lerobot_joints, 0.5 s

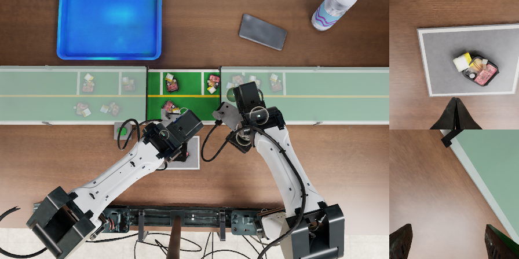R joints 16 90 60 -58 0 -39, 262 -172 99, 2 0 -100, 82 -58 2, 59. L joints -46 98 67 -59 -1 -44, 209 37 92, 0 0 -100, -4 -100 0, 0. Camera 157 -17 998, 12 -2 -99, 2 -100 2
{"right_j1.pos": 16.1, "right_j2.pos": 90.5, "right_j3.pos": 60.1, "right_j4.pos": -58.2, "right_j5.pos": -0.3, "right_j6.pos": -39.2, "right_grip.pos": 64, "left_j1.pos": -45.6, "left_j2.pos": 97.9, "left_j3.pos": 66.5, "left_j4.pos": -58.6, "left_j5.pos": -0.6, "left_j6.pos": -43.7, "left_grip.pos": 0}

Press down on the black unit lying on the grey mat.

{"right_j1.pos": 14.3, "right_j2.pos": 91.3, "right_j3.pos": 59.0, "right_j4.pos": -58.4, "right_j5.pos": -0.1, "right_j6.pos": -43.1, "right_grip.pos": 65, "left_j1.pos": -51.5, "left_j2.pos": 105.8, "left_j3.pos": 68.0, "left_j4.pos": -53.8, "left_j5.pos": -0.4, "left_j6.pos": -53.4, "left_grip.pos": 0}
